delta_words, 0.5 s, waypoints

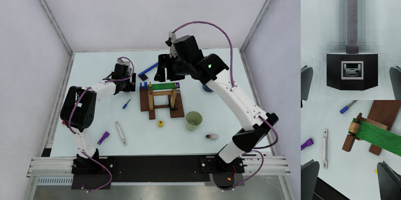R 33 635 479, -55 65 53, 83 39 39, 59. L -168 919 625, 6 74 67, 100 1 -9, 79. Camera 961, -2 87 50, 100 3 0

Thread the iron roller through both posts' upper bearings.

R right 0 tipaway 0 open 1 L right 1 down 4 away 1 cw 1 close 53
